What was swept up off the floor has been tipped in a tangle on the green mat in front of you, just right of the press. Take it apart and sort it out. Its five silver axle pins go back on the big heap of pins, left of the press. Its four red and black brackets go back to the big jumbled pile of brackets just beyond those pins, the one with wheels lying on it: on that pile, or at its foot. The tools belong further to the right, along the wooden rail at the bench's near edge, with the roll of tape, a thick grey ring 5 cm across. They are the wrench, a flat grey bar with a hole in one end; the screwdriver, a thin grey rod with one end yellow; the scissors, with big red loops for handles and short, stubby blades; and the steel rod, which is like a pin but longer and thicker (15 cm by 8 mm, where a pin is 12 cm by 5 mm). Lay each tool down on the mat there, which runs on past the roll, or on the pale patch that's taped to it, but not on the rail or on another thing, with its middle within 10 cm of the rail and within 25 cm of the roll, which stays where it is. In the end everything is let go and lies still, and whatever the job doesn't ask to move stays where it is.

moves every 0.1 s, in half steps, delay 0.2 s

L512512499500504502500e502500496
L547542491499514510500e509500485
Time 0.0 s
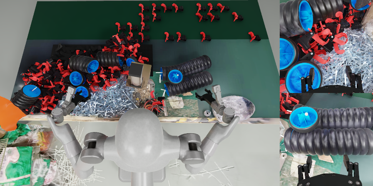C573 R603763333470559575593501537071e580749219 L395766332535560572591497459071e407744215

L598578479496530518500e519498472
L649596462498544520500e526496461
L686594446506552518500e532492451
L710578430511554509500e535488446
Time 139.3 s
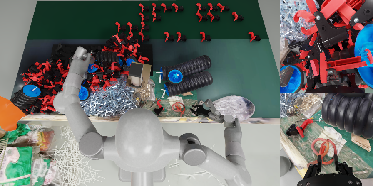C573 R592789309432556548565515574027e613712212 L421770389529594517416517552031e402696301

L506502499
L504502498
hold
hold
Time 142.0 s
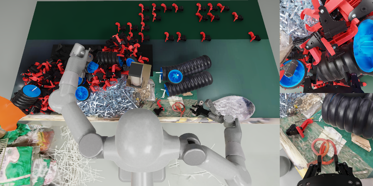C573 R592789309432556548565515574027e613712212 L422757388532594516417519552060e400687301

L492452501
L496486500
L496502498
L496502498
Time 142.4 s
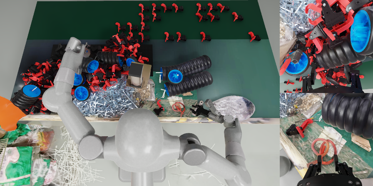C573 R592789309432556548565515574027e613712212 L421747388530594517417517553064e399679300

L496502498
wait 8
L502502500e502500502
L510506499502504498500e498504500
L520512500503508494500e496506496
L530520499505508489500e491510495
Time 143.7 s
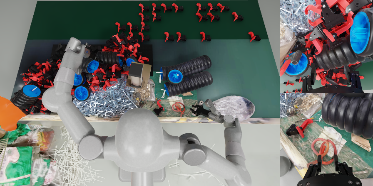C573 R592789309432556548565515574027e613712212 L421748388530594517417516553064e399680300

L538528498509510489500e485514491
L548530497511510487500e483516488
L558528495512510483500e481518486
L566526494514508479500e478520484
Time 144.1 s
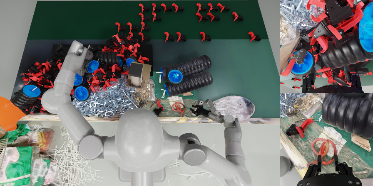C573 R592789309432556548565515574027e613712212 L431753388541589522423520561064e396682297

L572524493514504475500e478522482
L576520493515500470500e478524480
L577512491515496468500e476524476
L573506489513488467500e473524474
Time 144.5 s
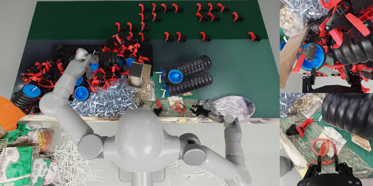C573 R592789309432556548565515574027e613712212 L444756388555578530429526565064e392686294

L569500489509480465500e473524472
L557498487505474465500e473522468
L545496486501468464500e473520466
L529500483495462464500e475520464
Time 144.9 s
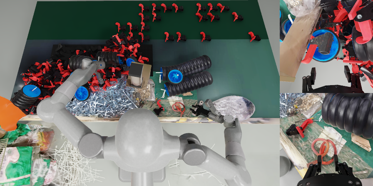C573 R592789309432556548565515574027e613712212 L458756387567559545428539557064e386690288

L512508479487456467500e474518462
L497520472479452470500e476516462
L486534461473450474500e476514462
L477548446466450477500e478512462
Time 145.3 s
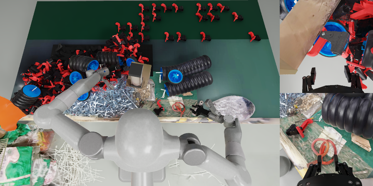C573 R592789309432556548565515574027e613712212 L460758383560547564426563522064e381694280

L473562430458450480500e480508462
L470572414452452484500e482508461
L474576396449456487500e482506463
L477576380447460489500e484502463
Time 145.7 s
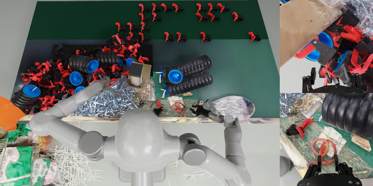C573 R592789309432556548565515574027e613712212 L454770370544559567434572479064e377696273

L483572367445464493500e487500467
L488566356443468495500e487500469
L496552354445474495500e489500471
L499538361449478497500e491498473
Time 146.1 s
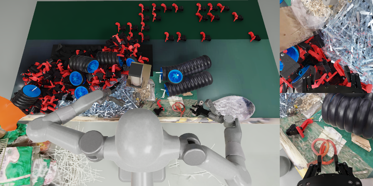C573 R592789309432556548565515574027e613712212 L450785343531582548450557435064e374696266

L502528371456482498500e492498479
L505518387462488500500e494498482
L505510405468490499500e495498484
L504504433478492498500e497498488
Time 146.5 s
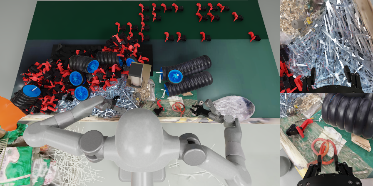C573 R592789309432556548565515574027e613712212 L450792315527594522461531413064e372696262

L502502462488496499500e497498494
L500502484e500500498
hold
hold
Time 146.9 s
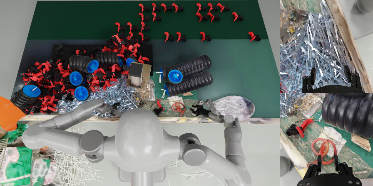C573 R592789309432556548565515574027e613712212 L451792306527595513465522409064e372696260

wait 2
L506500503e503504506
L527504513501496494500e505512516
L559508525503490486500e513526531
L584510534502484480500e522542542
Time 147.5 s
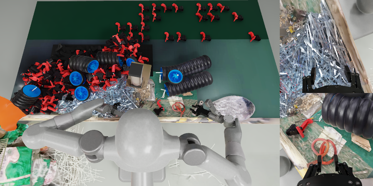C573 R592789309432556548565515574027e613712212 L453792307529595514467523409064e373698262

L606510540504480474500e533558549
L623512543501474472500e543572550
L634514540497468470500e555586549
L642514535495464468500e568598540
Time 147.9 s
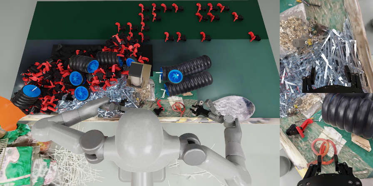C573 R592789309432556548565515574027e613712212 L473794316542588521487529405064e379708270

L639516525489460469500e577606525
L632520514481456474500e587608510
L623524500476454478500e596608495
L613524485472456481500e600600478
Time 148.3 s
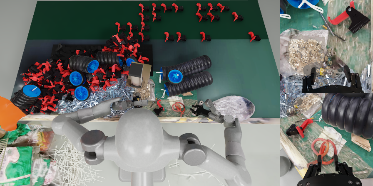C573 R592789309432556548565515574027e613712212 L500798323551580530522521405064e394728275

L600528470466460485500e601590464
L587528460465464489500e598576457
L576526451465468491500e592562453
L563522446465474495500e582548452
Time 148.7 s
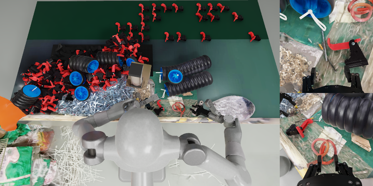C573 R592789309432556548565515574027e613712212 L520804318550582528552497415064e413746270

L552516451470482497500e570534457
L541508462480488496500e553522467
L522506478488492499500e530512479
L509502489494498501500e513504493
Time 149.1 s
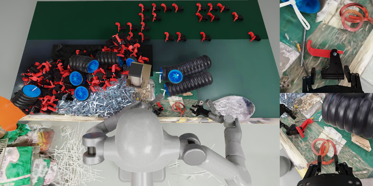C573 R592789309432556548565515574027e613712212 L530807309549585517563479426064e427754263

L504498500
hold
L504498500
L504498500
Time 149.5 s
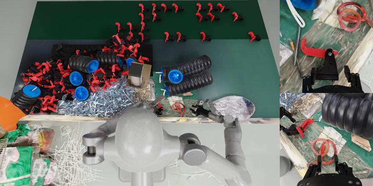C573 R592789309432556548565515574027e613712212 L531808307549586516564477427064e430755261

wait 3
L513520505
L525542508
L523542508
L516530504e505490532
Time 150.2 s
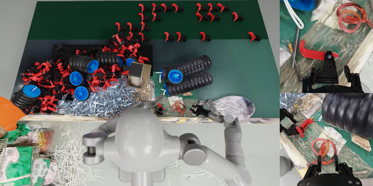C573 R592789309432556548565515574027e613712212 L534812308549586515564476427064e431754263

L513520505e499488530
L503518508
L500512504502500500471
L502504500502500500471
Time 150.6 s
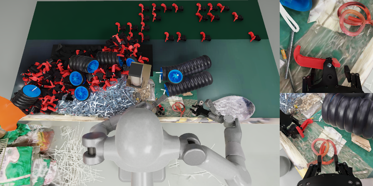C573 R592789309432556548565515574027e613712212 L537817309549586515564476427060e433753267

L498502500500500500475
L498502500500500500490e495494511
L498502500500500502495e495496511
L494504503
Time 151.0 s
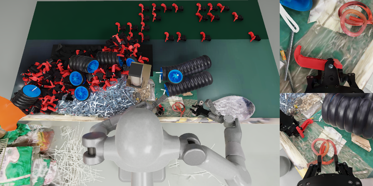C573 R592789309432556548565515574027e613712212 L538817309550585515564476427033e433753268

L496504500
L496504500
L496504500
L496504500
L498504500
L498502502
L498502502
L496502502500500500468
L496502500500500500468
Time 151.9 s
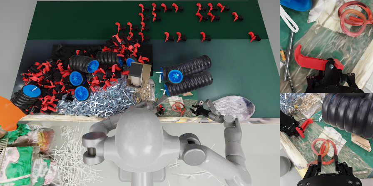C573 R592789309432556548565515574027e613712212 L537817309549586515564477427032e433753269

L498502500500498500469
L498502502500498500469
L498502500500500500469
L498488500
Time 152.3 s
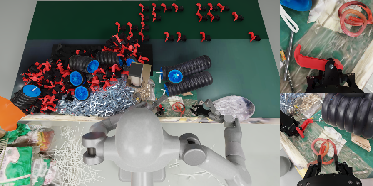C573 R592789309432556548565515574027e613712212 L537817309549586516564477427031e433753269

L498474500
L500446502
L502428500
L504450502e493494515
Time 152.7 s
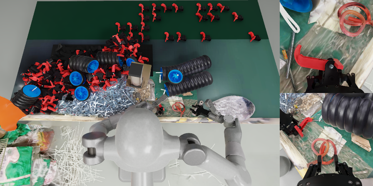C573 R592789309432556548565515574027e613712212 L536810309548586516564477427031e432752269

L508480499e494492519
L498498504
hold
hold
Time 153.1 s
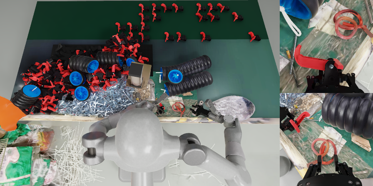C573 R592789309432556548565515574027e613712212 L537806309549586515564477427031e431752270

hold
L499496506504500500490e494498505
L492490519512504497490e480488518
L481480536522510496490e457474536
L470472547530516495490e438458550
L460464548536524495490e421440558
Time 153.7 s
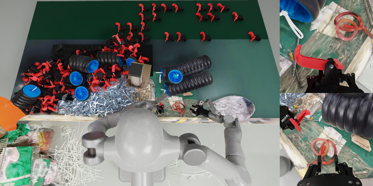C573 R592789309432556548565515574027e613712212 L535804312551583521561481423031e426748274

L446460541538532494490e407420559
L433456530536538495490e399402554
L419454512534542497490e395388540
L407454491528546497490e397378520
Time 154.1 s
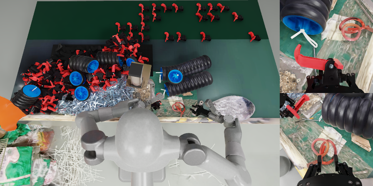C573 R592789309432556548565515574027e613712212 L524795320563572528538503408031e407730284

L396456466520548500490e401374499
L391454450516546500490e407376477
L395452432510544501490e418388458
L400452421506540499490e430402442
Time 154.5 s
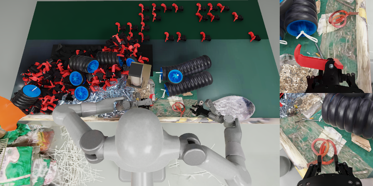C573 R592789309432556548565515574027e613712212 L507786313572567516508515401031e390710284

L416452418502536498490e441420433
L432456422500530498490e456440434
L451460432502524496490e466456441
L467470447502518496490e477472452
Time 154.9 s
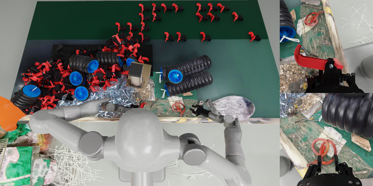C573 R592789309432556548565515574027e613712212 L489777295575566497480517404031e377693274

L481482468500510498490e487486471
L493492489e495494488
L500496496
hold
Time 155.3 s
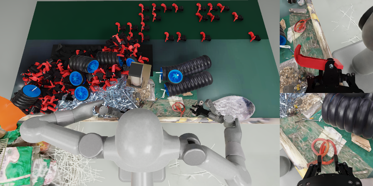C573 R592789309432556548565515574027e613712212 L484773288575565491473518406031e373689267

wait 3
L499500506500498500490e500502500
L495504529498490496490e499508494
L490506559495478492490e497518488
L478510586493466489490e494524480
L460512608493456487490e494526474
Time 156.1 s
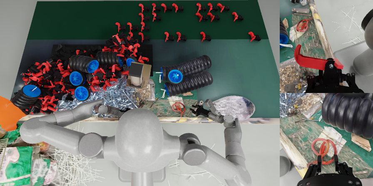C573 R592789309432556548565515574027e613712212 L483773296579562497483517403031e373691264

L433520625493448489490e493524469
L408522633495444488490e493522465
L378524636497440488490e492520461
L351526629497438492490e492514461
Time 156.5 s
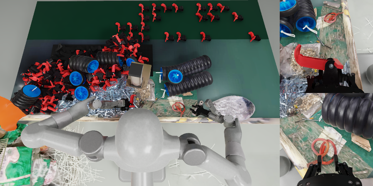C573 R592789309432556548565515574027e613712212 L468776323580554526522512403031e371695258

L332526614500440496490e494506462
L324518597502444498490e495502466
L328512575502450500490e495498470
L346506555504458502490e496494476
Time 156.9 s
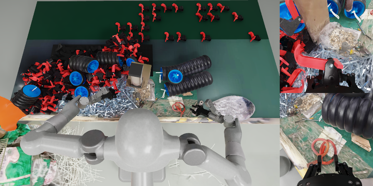C573 R592789309432556548565515574027e613712212 L434779346565551557560511421031e370696251

L381502537504468502490e498496482
L427500519502482502490e499498490
L471500507502494500490e500498496
L492500503
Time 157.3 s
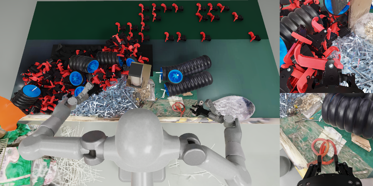C573 R592789309432556548565515574027e613712212 L414780352552550569574513434031e370695248

hold
hold
hold
hold
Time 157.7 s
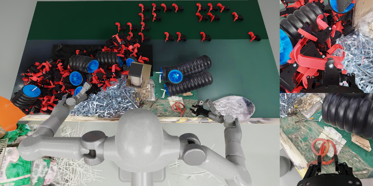C573 R592789309432556548565515574027e613712212 L413780353552549569574514434031e370697248

L502526502500500500507
L502554500
L502552496
L500534498
L498524500
L500524498
